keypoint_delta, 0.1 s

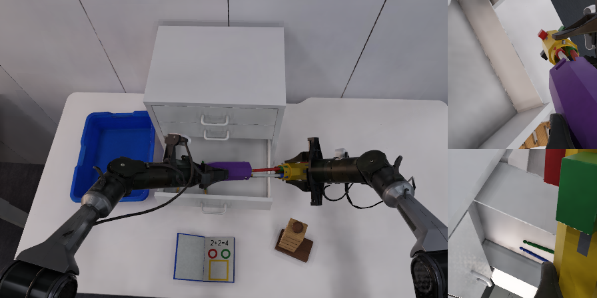R 146 806 350, -67 68 29, 2 41 -91, 44. L -41 723 314, 86 46 22, 51 -73 -45, 44. Camera 1014, -3 89 46, 100 4 0

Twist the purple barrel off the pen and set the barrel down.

R510510503502520458501484538 L491492495478531515523467475
